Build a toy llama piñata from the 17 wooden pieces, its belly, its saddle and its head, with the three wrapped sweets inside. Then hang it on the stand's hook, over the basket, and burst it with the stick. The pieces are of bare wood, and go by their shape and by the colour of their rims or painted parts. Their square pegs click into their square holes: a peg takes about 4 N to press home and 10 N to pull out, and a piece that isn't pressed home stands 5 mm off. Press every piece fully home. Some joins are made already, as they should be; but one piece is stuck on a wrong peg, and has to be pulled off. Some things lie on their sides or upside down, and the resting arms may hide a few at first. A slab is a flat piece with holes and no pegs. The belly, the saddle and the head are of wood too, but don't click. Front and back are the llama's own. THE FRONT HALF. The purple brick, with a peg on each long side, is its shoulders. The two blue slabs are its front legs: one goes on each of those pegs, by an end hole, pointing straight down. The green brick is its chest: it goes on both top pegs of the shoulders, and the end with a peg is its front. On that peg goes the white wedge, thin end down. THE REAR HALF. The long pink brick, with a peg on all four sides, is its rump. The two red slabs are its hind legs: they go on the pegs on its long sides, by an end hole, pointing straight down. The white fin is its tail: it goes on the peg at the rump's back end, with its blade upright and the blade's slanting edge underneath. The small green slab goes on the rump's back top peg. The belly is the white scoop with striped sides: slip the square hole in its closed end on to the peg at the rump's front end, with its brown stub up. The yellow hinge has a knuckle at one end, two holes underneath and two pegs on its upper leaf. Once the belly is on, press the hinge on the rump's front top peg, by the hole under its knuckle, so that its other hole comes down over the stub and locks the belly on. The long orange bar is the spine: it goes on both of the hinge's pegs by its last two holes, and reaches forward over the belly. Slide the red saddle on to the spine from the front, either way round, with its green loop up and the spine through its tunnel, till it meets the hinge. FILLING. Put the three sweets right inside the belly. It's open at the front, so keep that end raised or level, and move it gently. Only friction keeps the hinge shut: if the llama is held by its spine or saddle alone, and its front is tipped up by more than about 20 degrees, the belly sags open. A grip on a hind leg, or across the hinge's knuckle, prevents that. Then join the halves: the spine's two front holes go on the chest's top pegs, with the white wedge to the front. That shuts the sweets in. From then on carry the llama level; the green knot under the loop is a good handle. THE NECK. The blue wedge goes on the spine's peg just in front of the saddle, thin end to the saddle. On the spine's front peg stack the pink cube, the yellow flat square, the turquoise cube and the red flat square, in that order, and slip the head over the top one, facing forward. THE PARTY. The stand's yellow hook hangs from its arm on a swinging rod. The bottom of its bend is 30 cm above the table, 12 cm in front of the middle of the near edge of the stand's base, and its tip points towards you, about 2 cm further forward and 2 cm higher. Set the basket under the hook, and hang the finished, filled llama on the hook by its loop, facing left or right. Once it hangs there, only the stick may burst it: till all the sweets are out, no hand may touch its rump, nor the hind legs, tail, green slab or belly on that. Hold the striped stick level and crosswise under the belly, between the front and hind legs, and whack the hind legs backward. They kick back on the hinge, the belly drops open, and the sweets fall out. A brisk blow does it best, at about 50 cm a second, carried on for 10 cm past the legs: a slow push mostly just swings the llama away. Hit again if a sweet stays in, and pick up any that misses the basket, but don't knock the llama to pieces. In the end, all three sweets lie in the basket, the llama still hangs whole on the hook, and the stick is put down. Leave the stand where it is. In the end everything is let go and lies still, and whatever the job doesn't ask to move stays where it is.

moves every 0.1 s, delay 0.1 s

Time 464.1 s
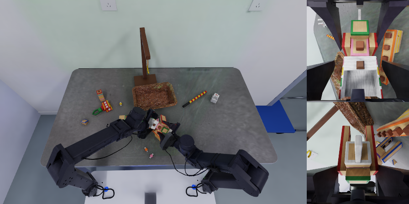C556 R508697338435514575453570446063 L501696343563566542456574449084

L481485490
L473477491500498501466
L470477494499497502466
L473480497499497502479
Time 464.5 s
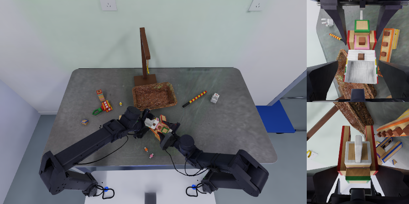C556 R508697338435514575453570446063 L495690340563566542457574448062

R500503499 L474481508500495501500
L472487517499492502500
L472490520499491503500
L473504518500491502500
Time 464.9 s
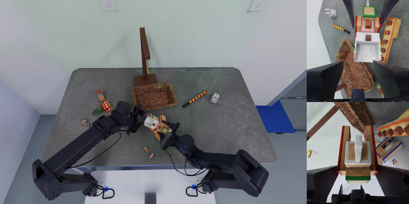C556 R508697339435514575453570446063 L486681344559565547462574445050

L473521518500491502500
L472528518499491502500
R511500509500504500490 L486515512499498503500
R523499518500508500490 L500506506498505505500
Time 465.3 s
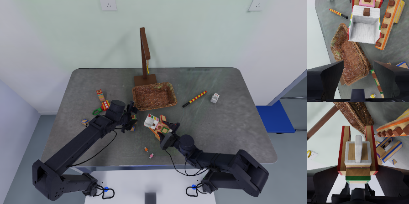C556 R509697339435514575453570446063 L477687350553567552466573440050

R531499522500511500490 L508503501497509506500
R532500521500511500490 L507506499495510507500
R532501520500511500490 L507507497495510507500
R533501518500511500490 L507507496495510507500
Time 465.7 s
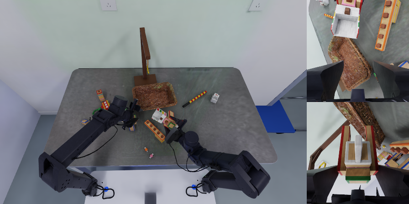C556 R520698347447514584445570454063 L481688352554572544457569442050

R534499517500511500490 L507507496494511507500
R534499516500512500490 L507507496494511506500
R521500510500507500490 L503506496496507505500
R523500509500507499490 L503506495496508505500
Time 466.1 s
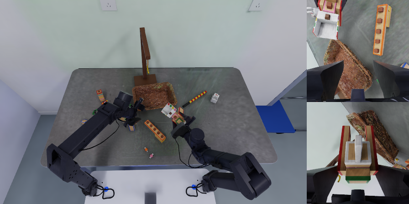C556 R532697354460514591439570462063 L484689352555577533446562444050

R530499511500509500490 L505506496495509505500
R537500512500512500490 L506508495494511505500
R523499508500508500490 L502507495495508504500
R524499506500508500490 L502507495495508504500
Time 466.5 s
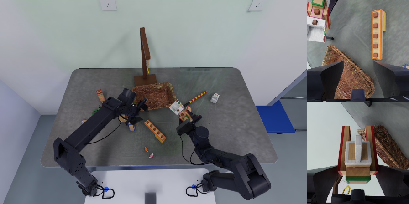C556 R543698358472515595435570470063 L487690351555580523437558447050

R531499507500509500490 L504508495495509504500
R539499508500512500490 L506510494494511504500
R524500505500507500490 L502508494495508503500
R524500503500507499490 L502508494495508503500
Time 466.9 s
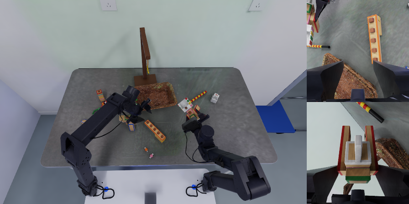C556 R555698361486515598431570479063 L490692351555583511430552452050

R531499503501509500490 L504509494494510503500
R539499503500512500490 L505512493493511503500
R525498501501508500490 L501510493494508503500
R509499500 L498505495509524502500
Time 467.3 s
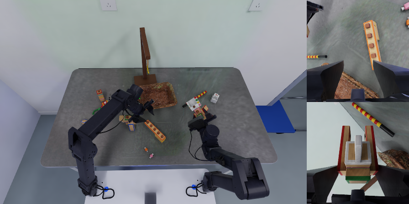C556 R565698362497515599430570487063 L493694350554584501424549457050

R501498500 L497502497524541501500
L497502498532552501500
L497503498534554501500
L496503499534555501500
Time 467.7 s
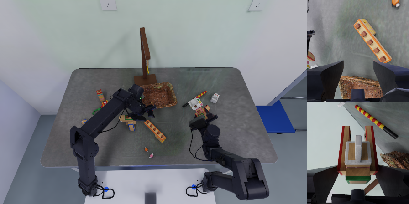C556 R566697362498514599430570489063 L493695351554584498416554512050

L496503500535555501500
L496502499535556500500
L496502499535556500500
L497501499534556500500
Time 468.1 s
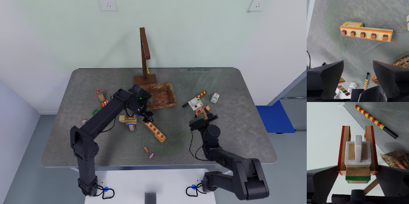C556 R566697362498514599430570489063 L493695352553585498451533581050

L497501499534555500500
L497501498534555500500
L497501498534555500500
L500504496520539500500
